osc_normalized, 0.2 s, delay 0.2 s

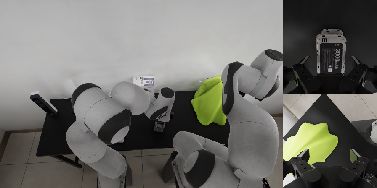R 241 -461 351, 2 -2 -100, -72 70 -3, 85. L 267 -97 87, 1 2 -100, 14 99 2, 80. Camera -169 33 1129, 52 -1 -85, -6 -100 -2

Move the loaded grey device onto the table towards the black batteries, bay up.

[0.000, 0.000, 0.000, 0.000, 0.000, 0.000, -1.00, 0.000, 0.000, 0.000, 0.002, 0.004, 0.001, -0.88]
